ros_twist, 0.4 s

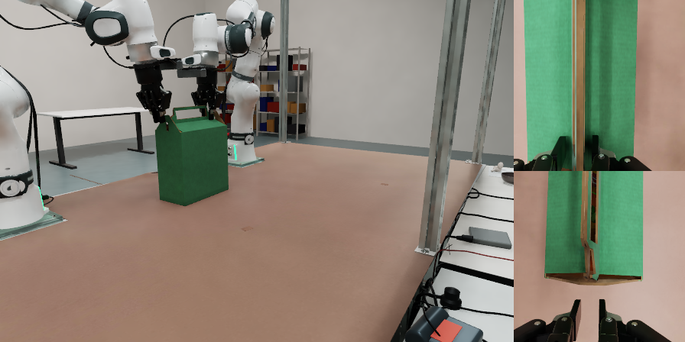R 208 -161 286, 0 20 -98, 100 4 1, 21. L 201 66 276, 2 -4 -100, -100 -4 -2, 30. Camera 1120 -907 397, -57 79 -24, 81 58 0

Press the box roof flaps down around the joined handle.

right_twist: {linear: {x: 0.000, y: 0.001, z: -0.001}, angular: {x: 0.00, y: 0.00, z: 0.00}}
right_gripper: {position: 0.022}
left_twist: {linear: {x: 0.000, y: 0.000, z: -0.002}, angular: {x: -0.01, y: 0.00, z: 0.00}}
left_gripper: {position: 0.000}
